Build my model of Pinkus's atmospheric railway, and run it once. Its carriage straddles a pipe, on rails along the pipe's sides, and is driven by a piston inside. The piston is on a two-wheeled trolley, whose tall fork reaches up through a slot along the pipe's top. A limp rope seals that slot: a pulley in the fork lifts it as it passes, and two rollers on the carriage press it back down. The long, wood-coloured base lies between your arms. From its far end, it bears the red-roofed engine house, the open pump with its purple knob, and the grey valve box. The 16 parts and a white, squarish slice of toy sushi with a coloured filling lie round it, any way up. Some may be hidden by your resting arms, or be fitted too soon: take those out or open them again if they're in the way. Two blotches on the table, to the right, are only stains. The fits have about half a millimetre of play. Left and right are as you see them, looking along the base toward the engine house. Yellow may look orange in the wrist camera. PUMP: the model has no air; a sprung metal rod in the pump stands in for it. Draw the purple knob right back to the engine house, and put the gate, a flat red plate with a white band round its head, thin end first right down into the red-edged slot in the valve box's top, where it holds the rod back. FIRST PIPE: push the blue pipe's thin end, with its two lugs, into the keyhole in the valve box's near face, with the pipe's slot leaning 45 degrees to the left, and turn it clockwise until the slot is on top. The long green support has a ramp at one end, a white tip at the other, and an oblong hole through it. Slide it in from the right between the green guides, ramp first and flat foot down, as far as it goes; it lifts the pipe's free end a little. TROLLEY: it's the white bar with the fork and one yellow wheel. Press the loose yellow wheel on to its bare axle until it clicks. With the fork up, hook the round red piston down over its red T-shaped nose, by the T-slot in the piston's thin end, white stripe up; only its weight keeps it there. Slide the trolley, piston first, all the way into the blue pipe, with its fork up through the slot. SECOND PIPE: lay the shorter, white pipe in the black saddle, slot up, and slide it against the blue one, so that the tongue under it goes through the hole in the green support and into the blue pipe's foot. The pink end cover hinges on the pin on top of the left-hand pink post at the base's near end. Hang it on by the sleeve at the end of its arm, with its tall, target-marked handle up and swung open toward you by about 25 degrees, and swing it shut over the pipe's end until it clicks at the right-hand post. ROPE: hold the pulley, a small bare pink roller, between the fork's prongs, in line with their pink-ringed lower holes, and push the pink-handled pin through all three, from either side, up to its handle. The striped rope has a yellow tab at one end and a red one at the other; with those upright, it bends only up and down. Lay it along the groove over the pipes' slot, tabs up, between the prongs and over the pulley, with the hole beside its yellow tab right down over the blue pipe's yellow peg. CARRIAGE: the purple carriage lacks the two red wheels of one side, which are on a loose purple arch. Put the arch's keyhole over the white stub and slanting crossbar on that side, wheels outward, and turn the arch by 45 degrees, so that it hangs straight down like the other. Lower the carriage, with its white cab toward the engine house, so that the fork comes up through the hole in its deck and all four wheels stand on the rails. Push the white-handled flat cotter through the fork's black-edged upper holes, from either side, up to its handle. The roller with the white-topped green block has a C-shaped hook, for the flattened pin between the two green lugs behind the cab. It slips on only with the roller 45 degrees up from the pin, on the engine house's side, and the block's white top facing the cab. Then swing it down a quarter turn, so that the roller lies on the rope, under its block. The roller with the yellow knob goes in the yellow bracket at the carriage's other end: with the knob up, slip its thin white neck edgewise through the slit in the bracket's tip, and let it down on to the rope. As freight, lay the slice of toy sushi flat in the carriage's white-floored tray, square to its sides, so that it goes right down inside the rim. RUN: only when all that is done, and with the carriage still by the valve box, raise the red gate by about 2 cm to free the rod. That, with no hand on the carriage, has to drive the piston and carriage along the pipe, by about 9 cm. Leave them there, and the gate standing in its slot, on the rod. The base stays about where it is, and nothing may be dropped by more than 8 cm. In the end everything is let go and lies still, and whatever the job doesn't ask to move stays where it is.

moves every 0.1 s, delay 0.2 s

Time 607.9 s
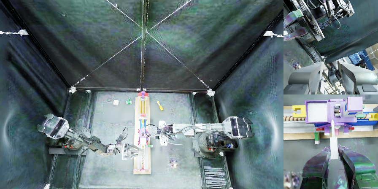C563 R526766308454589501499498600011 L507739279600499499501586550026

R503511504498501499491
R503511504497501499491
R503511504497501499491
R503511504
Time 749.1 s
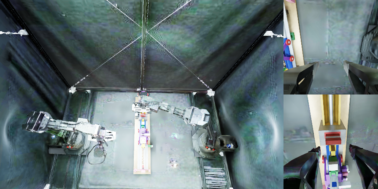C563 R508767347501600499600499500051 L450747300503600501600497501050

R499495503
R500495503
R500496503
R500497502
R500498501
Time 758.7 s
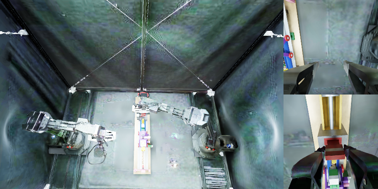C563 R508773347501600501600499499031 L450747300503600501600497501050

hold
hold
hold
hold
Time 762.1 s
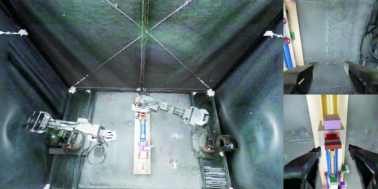C563 R508766347502600499600498499049 L450747300503600501600497501050

R499476502
R499474502
R500472502
R500472502
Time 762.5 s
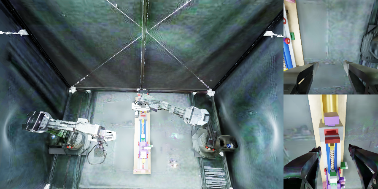C563 R508761347502600500600498499049 L450747300503600501600497501050

R500473501
R500475501
R500480501
R500486501
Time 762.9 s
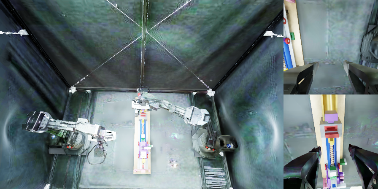C563 R508755347502600500600498499049 L450747300503600501600497501050

R500491501
R500491501
R500491501
R500491501
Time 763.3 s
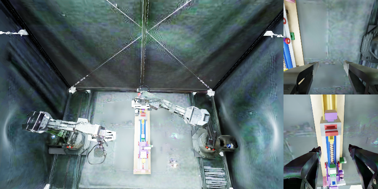C563 R508753347502600500600498499049 L450747300503600501600497501050

R500492501
R500495501
R500497501
hold
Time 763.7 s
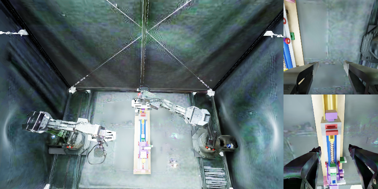C563 R508751347501600500600499499049 L450747300503600501600497501050

hold
hold
hold
hold
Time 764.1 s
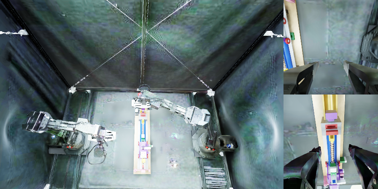C563 R508750347501600500600499499049 L450747300503600501600497501050

hold
hold
hold
hold
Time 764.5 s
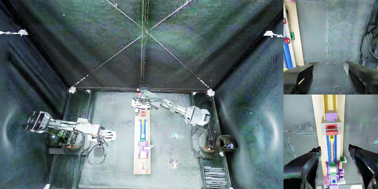C563 R508750347501600500600499499049 L450747300503600501600497501050

hold
hold
hold
hold
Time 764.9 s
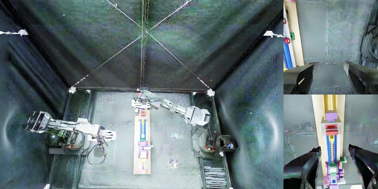C563 R508750347501600500600499499049 L450747300503600501600497501050

done
